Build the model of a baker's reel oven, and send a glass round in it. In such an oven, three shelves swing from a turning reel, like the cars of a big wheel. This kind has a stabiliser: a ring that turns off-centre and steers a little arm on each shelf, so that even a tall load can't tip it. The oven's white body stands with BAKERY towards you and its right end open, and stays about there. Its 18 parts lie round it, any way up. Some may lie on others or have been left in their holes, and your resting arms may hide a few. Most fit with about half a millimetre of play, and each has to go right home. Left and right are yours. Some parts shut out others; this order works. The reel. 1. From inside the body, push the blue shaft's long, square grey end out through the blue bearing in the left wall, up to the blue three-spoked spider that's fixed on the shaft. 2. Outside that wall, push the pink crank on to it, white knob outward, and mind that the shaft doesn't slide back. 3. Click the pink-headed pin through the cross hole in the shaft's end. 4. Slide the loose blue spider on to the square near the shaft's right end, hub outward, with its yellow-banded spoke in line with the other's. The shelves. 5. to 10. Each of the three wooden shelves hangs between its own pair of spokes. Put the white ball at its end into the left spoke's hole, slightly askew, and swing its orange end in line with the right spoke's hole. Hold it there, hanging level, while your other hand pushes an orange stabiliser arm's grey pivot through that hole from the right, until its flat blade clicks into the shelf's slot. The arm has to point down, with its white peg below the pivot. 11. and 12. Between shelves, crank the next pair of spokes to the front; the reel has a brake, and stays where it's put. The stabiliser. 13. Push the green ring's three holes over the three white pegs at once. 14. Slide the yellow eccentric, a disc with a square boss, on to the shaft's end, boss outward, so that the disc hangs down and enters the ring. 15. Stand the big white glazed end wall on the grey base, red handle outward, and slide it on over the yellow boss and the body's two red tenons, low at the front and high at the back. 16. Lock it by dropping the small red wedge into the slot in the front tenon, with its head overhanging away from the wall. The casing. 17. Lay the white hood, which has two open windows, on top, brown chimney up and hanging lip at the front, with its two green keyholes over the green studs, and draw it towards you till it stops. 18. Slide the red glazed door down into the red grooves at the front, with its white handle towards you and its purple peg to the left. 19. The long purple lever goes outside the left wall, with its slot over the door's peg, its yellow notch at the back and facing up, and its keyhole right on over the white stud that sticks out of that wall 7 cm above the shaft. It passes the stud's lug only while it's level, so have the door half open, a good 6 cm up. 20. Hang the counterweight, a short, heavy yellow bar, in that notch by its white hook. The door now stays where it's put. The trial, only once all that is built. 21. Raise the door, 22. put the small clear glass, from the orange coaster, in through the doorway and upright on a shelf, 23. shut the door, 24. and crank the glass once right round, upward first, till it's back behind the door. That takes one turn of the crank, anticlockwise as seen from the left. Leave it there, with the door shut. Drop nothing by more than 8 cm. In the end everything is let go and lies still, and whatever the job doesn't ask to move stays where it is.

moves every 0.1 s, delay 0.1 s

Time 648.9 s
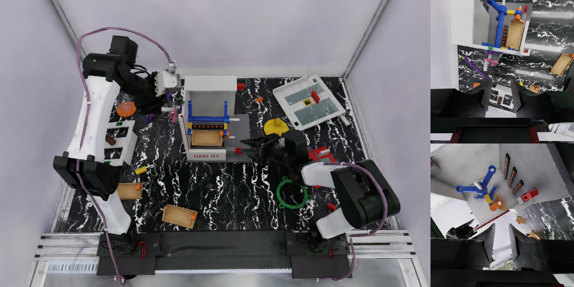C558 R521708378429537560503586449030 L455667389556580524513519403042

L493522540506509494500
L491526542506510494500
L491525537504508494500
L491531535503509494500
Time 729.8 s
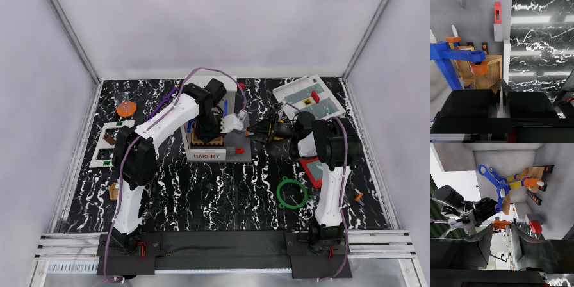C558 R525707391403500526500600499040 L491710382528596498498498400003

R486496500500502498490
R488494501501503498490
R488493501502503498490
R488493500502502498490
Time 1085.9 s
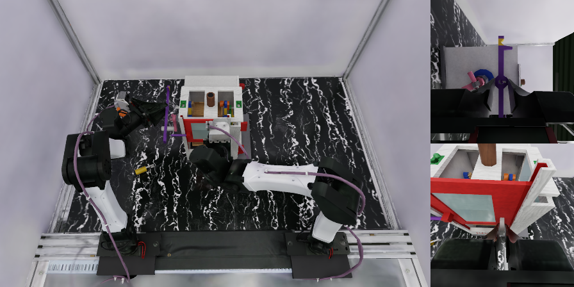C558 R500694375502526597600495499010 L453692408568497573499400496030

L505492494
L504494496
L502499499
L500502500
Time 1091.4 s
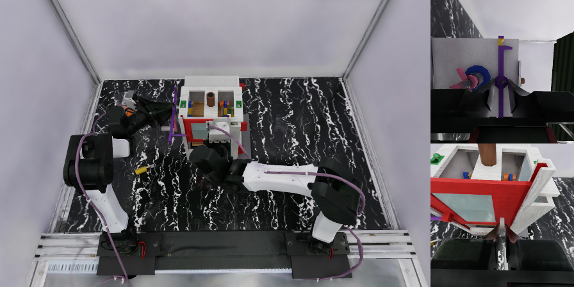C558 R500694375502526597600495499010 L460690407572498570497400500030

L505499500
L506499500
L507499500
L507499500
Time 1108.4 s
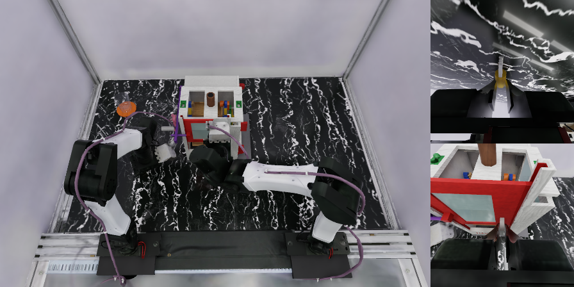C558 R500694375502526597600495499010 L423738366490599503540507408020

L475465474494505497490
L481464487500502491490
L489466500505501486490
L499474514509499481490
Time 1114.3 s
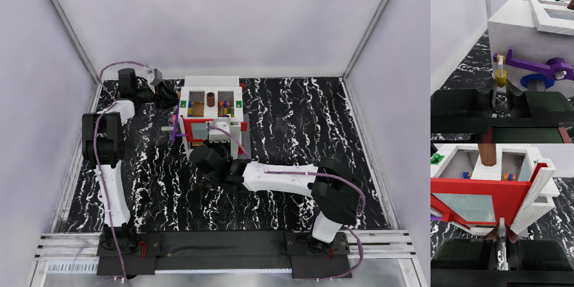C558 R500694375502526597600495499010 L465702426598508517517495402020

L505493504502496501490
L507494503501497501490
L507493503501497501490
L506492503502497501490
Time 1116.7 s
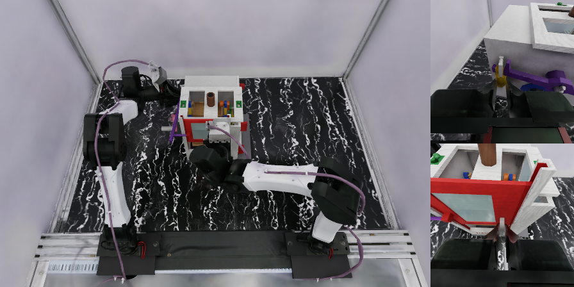C558 R500694375502526597600495499010 L469699426598508519519499402020

L494507502
L494508502
L494509503499499500490
L494510503
L494512503
L494514503
L494516502497498500490
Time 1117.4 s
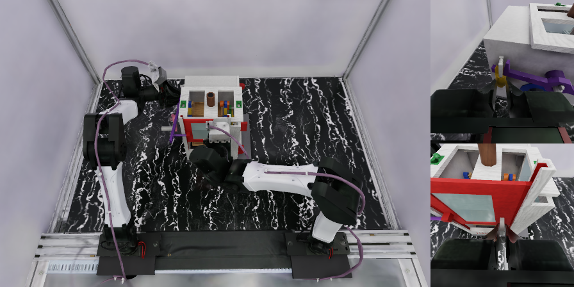C558 R500694375502526597600495499010 L469699426598508519519499402020

L494517502497498500490
L494517503497498500490
L494517503497498500490
L494517503497498500490
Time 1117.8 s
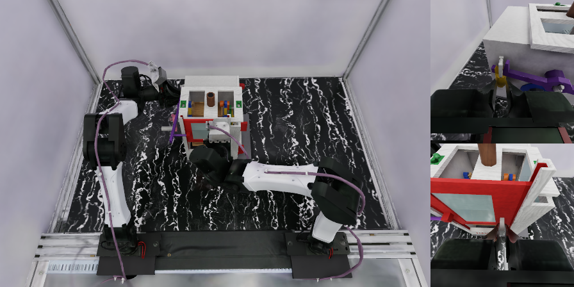C558 R500694375502526597600495499010 L469699426598508518518500402020

L494517503497498500490
L494517503497498500490
L495517502496498500490
L495516502495497501490
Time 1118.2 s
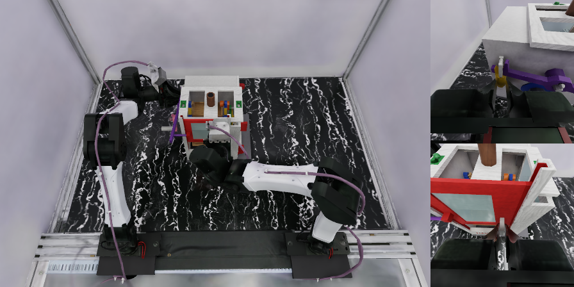C558 R500694375502526597600495499010 L469699426598507518518502402020

L496513502495497501490
L496506502497497501490
L498503502498498501490
L498503502498498501490
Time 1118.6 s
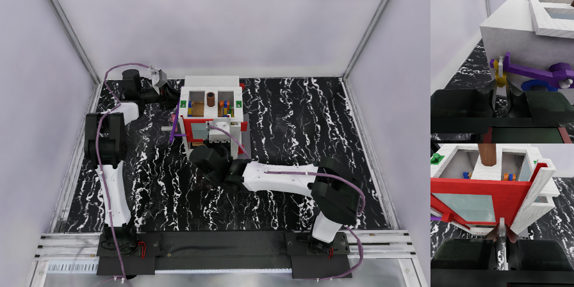C558 R500694375502526597600495499010 L469702426598507517517499402020

L498502502498498501490
L498502502
L498502502
L498501502
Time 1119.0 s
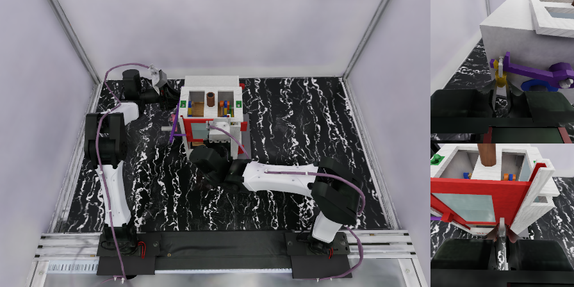C558 R500694375502526597600495499010 L469702426598508517518499402020

L498501502
L498501502
L498501501
hold
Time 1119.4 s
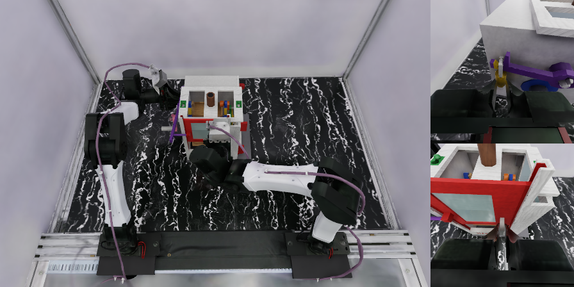C558 R500694375502526597600495499010 L469702426598508517517498402020

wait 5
L498501501
L497502501
L495502501
L494501502
L493501503
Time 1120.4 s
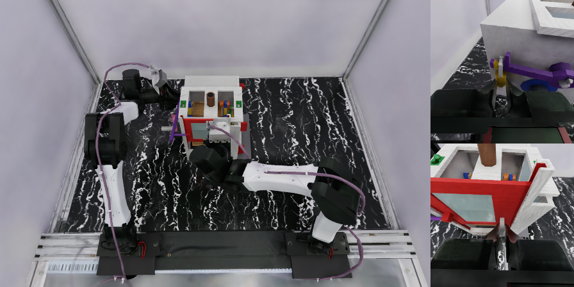C558 R500694375502526597600495499010 L469702426598508517518497402020

L493500504
L494500504
L496500504
L498499504
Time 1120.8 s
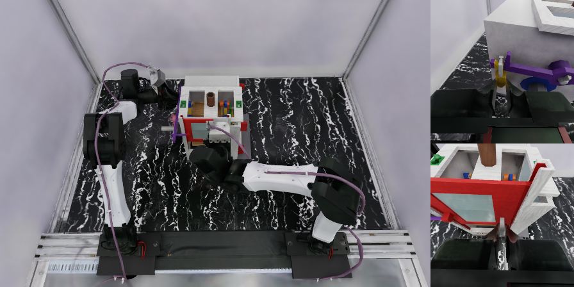C558 R500694375502526597600495499010 L467703425598509518518495402020

L498499504
L498499504
L498499505
L498499504
L498499504
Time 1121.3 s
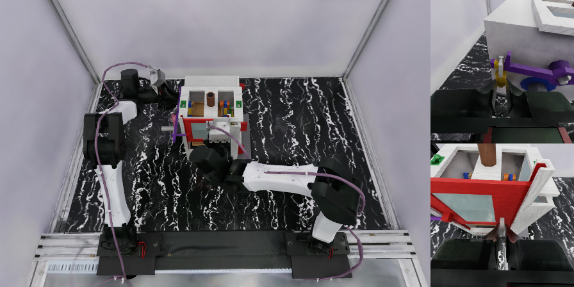C558 R500694375502526597600495499010 L467703425598509518518495402020

L498499504503500500490
L499499504
L499499504
L499499504
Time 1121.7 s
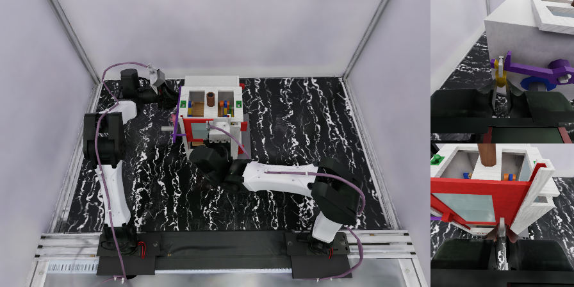C558 R500694375502526597600495499010 L467703426598508517517495402020

L499499504
L499499503
L499499503
L499499503
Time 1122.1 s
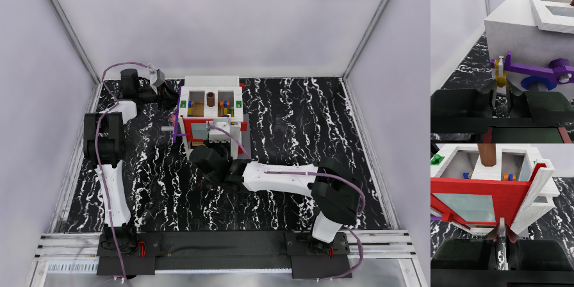C558 R500694375502526597600495499010 L467703426598508516517496402020

L499499503
L500499502
L500500502
hold
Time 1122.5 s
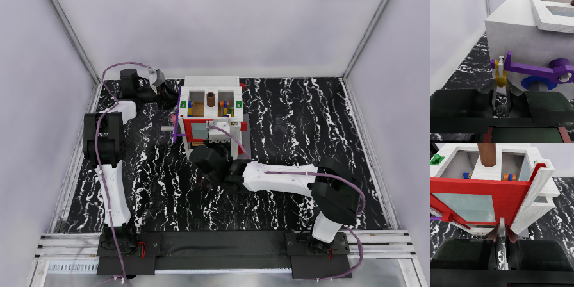C558 R500694375502526597600495499010 L467703426598508517517497402020

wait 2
L501501503
L501502504
L502503504
L502505504
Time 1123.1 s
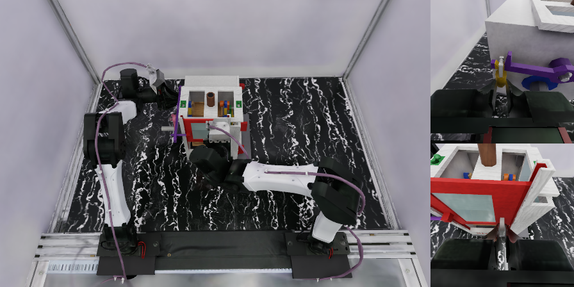C558 R500694375502526597600495499010 L467702426598508517517498401020

L502506503
L502508502
L502508501
L502508501497499500490
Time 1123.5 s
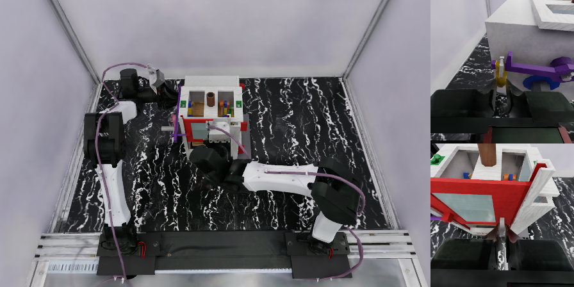C558 R500694375502526597600495499010 L467702427598507517517500401020

L502508501497499500490
L502508501496498500490
L502508500496498500490
L502508500495498500490
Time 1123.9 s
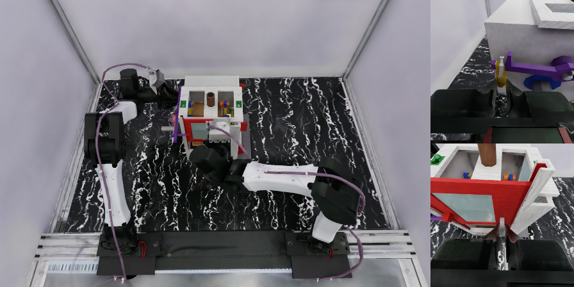C558 R500694375502526597600495499010 L467702427598507517516502401020

L502508500495498500490
L502508500495498500490
L502508500495498501490
L502508500495498501490
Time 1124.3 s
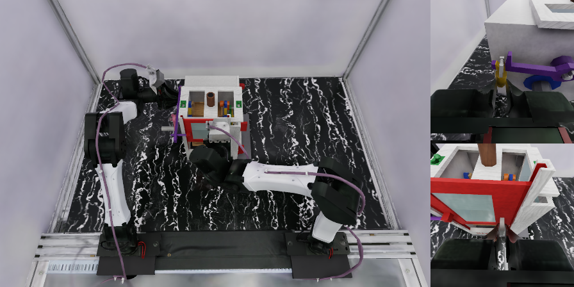C558 R500694375502526597600495499010 L467702427598507516516502401020

L502508500495498501490
L502508500495498501490
L502508500495498501490
L501505499494498501490
L501502499493498501490
L501499500494498501490
L501496501495497501490
L502495502496497501490
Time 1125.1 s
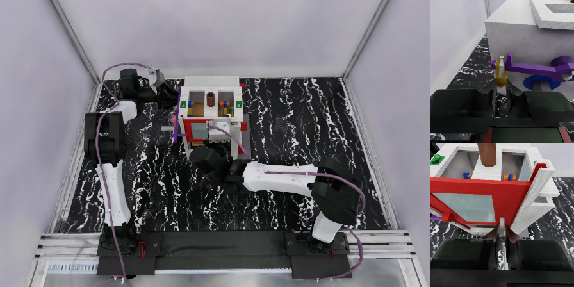C558 R500694375502526597600495499010 L467703427598507516516500401020

L503494503497497501490
L504495502497497501490
L505496502497497501490
L505496502497497501490
L505496502497497501490
L505496502497497501490
L505496502497497501490
L505496502497497501490
L505496502497497501490
L505496502498497501490
L505496502498497501490
L505496502498497501490
L505496502498497501490
L505496502498497501490
L505496502498497501490
L505496502498497501490
L505495501497497501490
L504494501497498501490
L504492501497498501490
L504491502498497501490
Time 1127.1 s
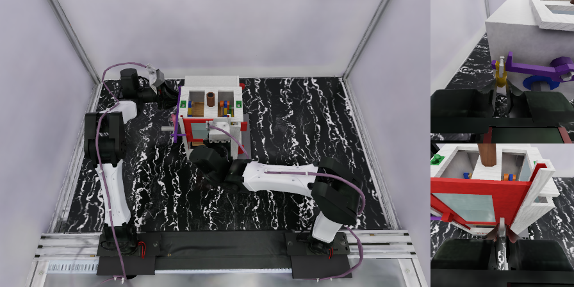C558 R500694375502526597600495499010 L467703427599507516516499401020

L504491502498497501490
L504491502
L504491502
L504491502
L504491502
L504491502
L504491502
L504491502
L504491502
L504491502
L504491502
L504491502
L504491502
L504490502498497501490
L504488501498497501490
L504486501499497501490
L504484501
L504486502
L504487502500497501490
L504489502
L504490501
L504490501
L504490501
L504490501
L504490501
L504490501
L504490501
L504490501
L504490501
L504490501
L504490501
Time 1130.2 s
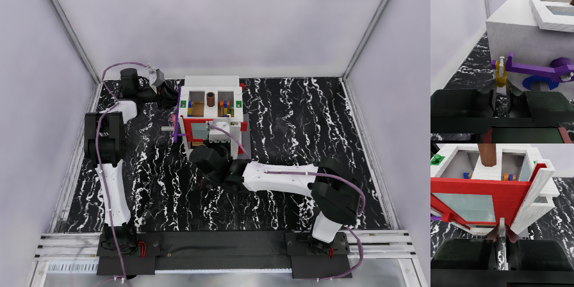C558 R500694375502526597600495499010 L467703427599507516516498401020

L504490502
L504490502
L504490501
L503489501499498501490
L503488500
L503486500
L502483500
L502483500
L502483501
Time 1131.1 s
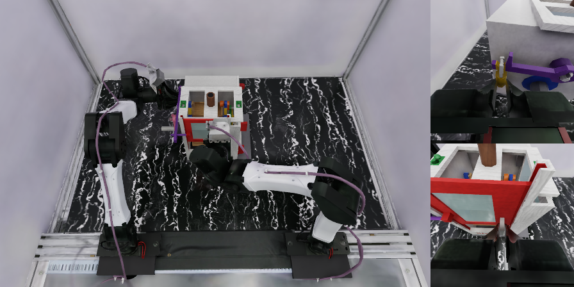C558 R500694375502526597600495499010 L467703426599507516516496401020

L502483501502497501490
L502483501502498501490
L502483501502498501490
L502483501502498501490
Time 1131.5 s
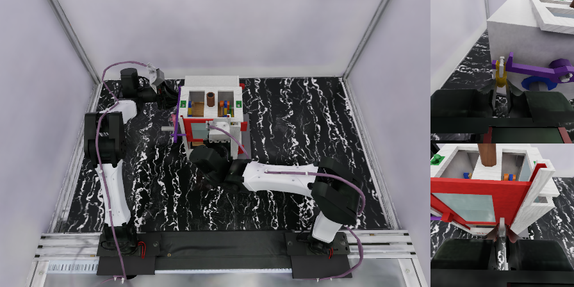C558 R500694375502526597600495499010 L467703426599507516516495401020

L502483501502498501490
L502483501502497501490
L502483501502497501490
L502483501503498501490
L502483501502498501490
L502484501502497501490
L502483501502497501490
L502482501502497501490
L503480500501497501490
L503478500502498501490
L503476501503498501490
L503476501503498501490
L504476501503498501490
L504476501504498501490
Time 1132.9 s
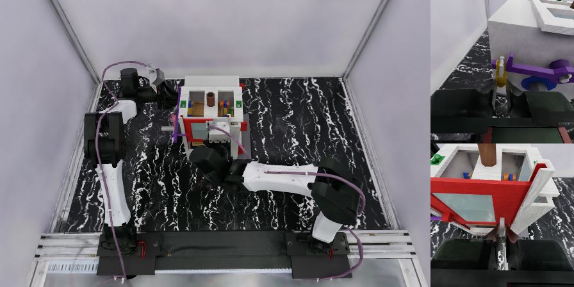C558 R500694375502526597600495499010 L467703426598508516516494402020

L504476501504498501490
L504476501504498501490
L504476501504498501490
L504476501504498501490
L504476501504498501490
L504476501504498501490
L504476501504498501490
L504476501504498501490
L504476501505498501490
L504476501505498501490
L500500500500500500490
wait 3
L501492500
L501486500
L502486500
L503486500
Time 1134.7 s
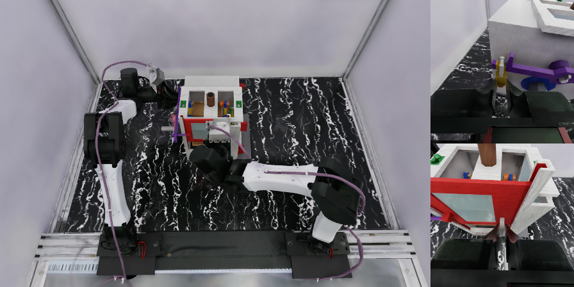C558 R500694375502526597600495499010 L467703426598508516517493402020

L503486500
L503486500
L503486500
L503486500
L503486500
L503486500
L503486500
L503486500
L503486500
L503487500
L503487500
L503487500
L503487500
L502490500
L502493500
L502493500
L502493500501500500517
L502493500501500500517
L502493500502500500516
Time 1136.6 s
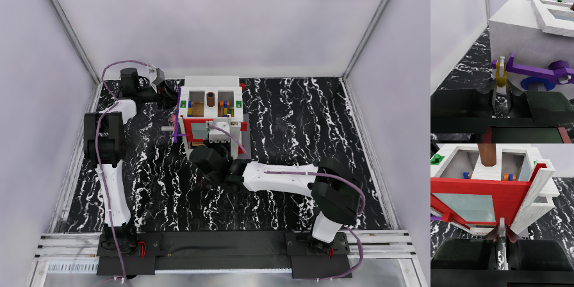C558 R500694375502526597600495499010 L466703427598510519520492402027

L505490491502506498500
L507487486502510496500
L507487485502511496500
L507487485502511496500
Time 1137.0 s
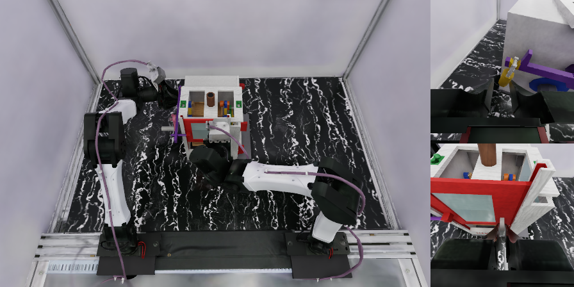C558 R500694375502526597600495499010 L465704430596513526527492404036

L507488485502510496500
L507491485501509497500
L505493487501508497500
L504494489501506498500
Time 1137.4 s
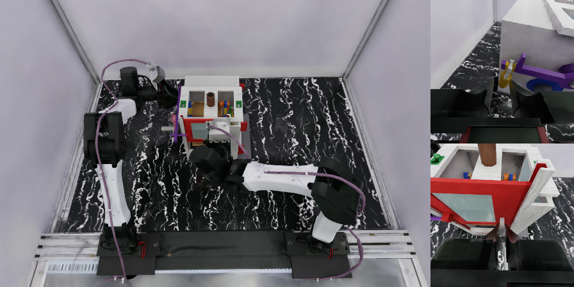C558 R500694375502526597600495499010 L466703429597510522523493403036

L502495492501504498500
L502496495
L501497497
hold
